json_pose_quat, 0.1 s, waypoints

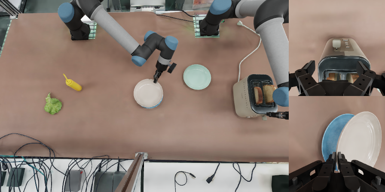R 470 84 99, 48 -29 -83, 71 -43 56, 4. L 732 726 227, -20 2 -98, -6 -100 0, 85. Camera 824 43 1046, -25 -4 -97, 1 100 -4
{"right": {"position": [0.470, 0.084, 0.099], "rotation": [0.257, 0.834, 0.468, 0.142], "gripper": 0.004}, "left": {"position": [0.732, 0.726, 0.227], "rotation": [0.005, -0.994, 0.028, 0.102], "gripper": 0.085}}

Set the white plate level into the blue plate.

{"right": {"position": [0.470, 0.084, 0.089], "rotation": [0.258, 0.834, 0.468, 0.141], "gripper": 0.000}, "left": {"position": [0.732, 0.726, 0.226], "rotation": [0.005, -0.994, 0.028, 0.105]}}
